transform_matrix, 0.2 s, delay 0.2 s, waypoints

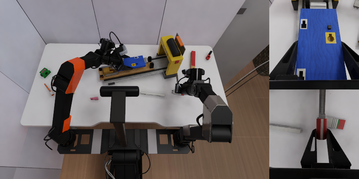R 245 -309 83, 47 15 -87, -3 -98 -18, 18. L 399 -32 117, 18 -83 -52, -97 -23 3, 76. Camera -178 -37 896, 46 -2 -89, -1 -100 2
right matrix: 0.883 -0.029 0.468 0.245 -0.111 -0.983 0.148 -0.309 0.456 -0.183 -0.871 0.083; gripper: 0.018
left matrix: 0.148 -0.972 0.183 0.399 -0.501 -0.233 -0.834 -0.032 0.853 0.031 -0.521 0.117; gripper: 0.076

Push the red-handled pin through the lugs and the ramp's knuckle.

right matrix: 0.877 0.051 0.478 0.235 -0.045 -0.981 0.188 -0.256 0.478 -0.186 -0.858 0.088; gripper: 0.000
left matrix: 0.152 -0.971 0.186 0.400 -0.501 -0.238 -0.832 -0.032 0.852 0.033 -0.522 0.116; gripper: 0.062
